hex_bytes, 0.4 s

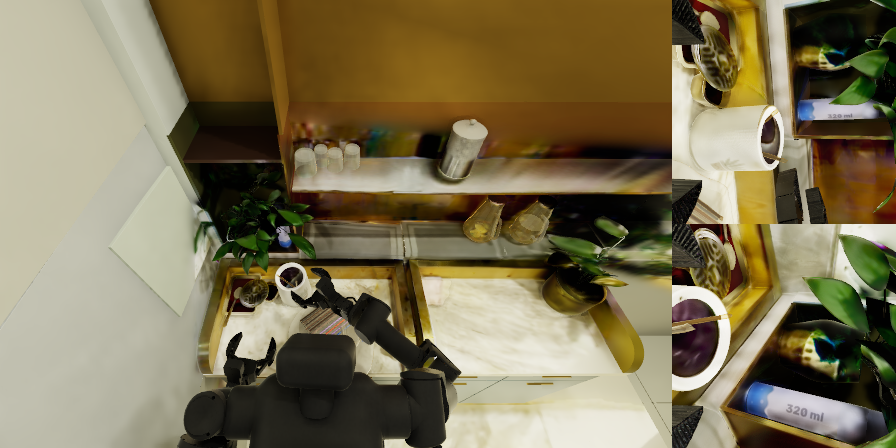R -136 1029 565, -73 28 63, 62 -12 77, 105. L -271 1058 370, 13 24 96, 99 3 -14, 105. Camera 1255, 0 77 63, 100 0 0

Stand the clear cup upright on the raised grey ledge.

7FA7FB7AE80586C894014800800800800800800000
